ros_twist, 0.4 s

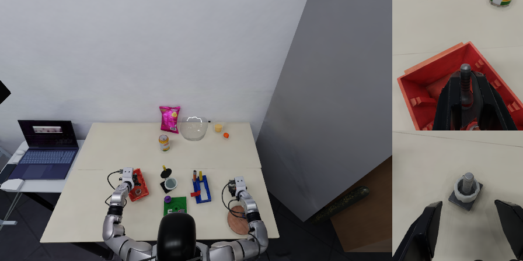R 370 -283 49, 74 15 -66, 18 -98 -1, 57. L 423 282 85, 82 -10 -57, -10 -99 3, 11. Camera -107 -39 1089, 65 -2 -76, -2 -100 2

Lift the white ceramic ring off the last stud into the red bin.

right_twist: {linear: {x: 0.000, y: 0.000, z: 0.000}, angular: {x: 0.00, y: 0.00, z: 0.00}}
right_gripper: {position: 0.058}
left_twist: {linear: {x: 0.000, y: -0.002, z: -0.029}, angular: {x: 0.00, y: 0.00, z: 0.00}}
left_gripper: {position: 0.000}
